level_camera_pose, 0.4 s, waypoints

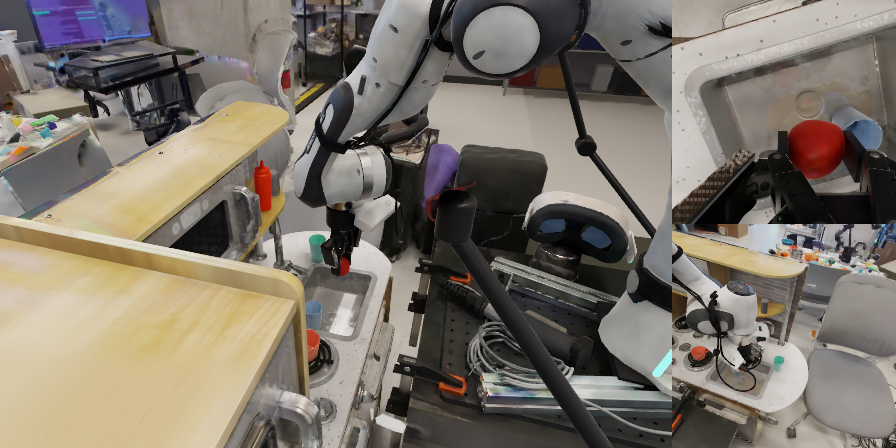R 13 593 790, -1 100 -4, -53 -4 -85, 44. Camera 747, 0 52 86, 100 0 0
R503648447499600496447496415044

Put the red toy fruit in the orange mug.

R490644409500600500452500412004
